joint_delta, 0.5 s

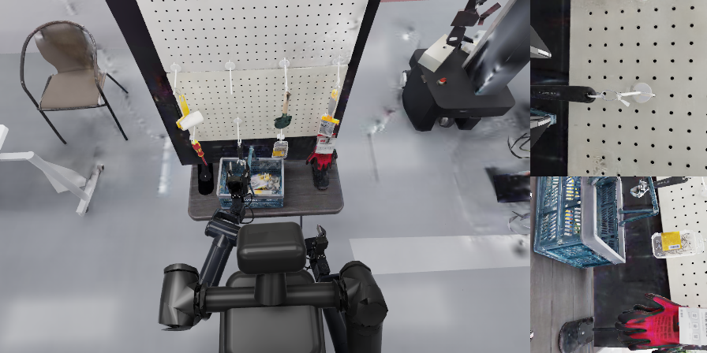R joints 42 -4 8 -112 -4 -9 4, 322 -149 154, 95 21 -23, 19 -97 -12, 107. L joints 2 7 -22 -112 7 19 24, 541 115 303, 100 1 -6, 2 -100 1, 54. Camera -81 -1 1400, 46 1 -89, -2 -100 -2

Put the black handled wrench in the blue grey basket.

L472514476516519496532500
